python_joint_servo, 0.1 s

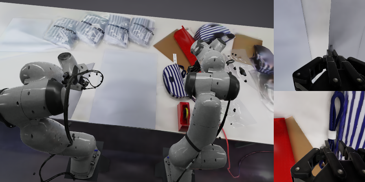R joints 4 40 -21 -92 31 116 -52, 638 -392 76, -11 29 -95, -33 89 31, 32. L joints -1 -2 14 -150 1 148 19, 419 403 107, -1 0 -100, 13 99 0, 9. Camera -105 -14 1126, 47 2 -88, 9 -100 2
right.servo_j([0.071, 0.699, -0.367, -1.609, 0.549, 2.019, -0.914])
right.gripper.move(0.032)
left.servo_j([-0.011, -0.031, 0.252, -2.615, 0.016, 2.579, 0.335])
left.gripper.move(0.009)

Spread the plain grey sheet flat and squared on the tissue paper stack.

left.servo_j([-0.021, 0.057, 0.230, -2.635, -0.032, 2.688, 0.344])
left.gripper.move(0.000)
